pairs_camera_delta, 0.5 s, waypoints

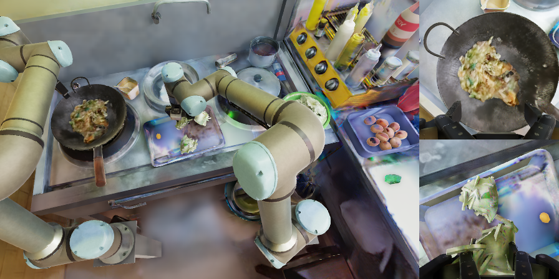R -120 -89 1072, 2 46 89, -100 -7 6, 45. L -622 -195 974, 2 46 89, 83 49 -28, 87. Camera 1051, -2 -47 -88

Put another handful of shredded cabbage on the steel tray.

R: position x=-18 y=+52 z=+92 rotation rx=+0.0 ry=-0.9 rz=-1.8 grip=-40 | L: position x=+0 y=+0 z=+0 rotation rx=-0.1 ry=+0.0 rz=+0.0 grip=+1
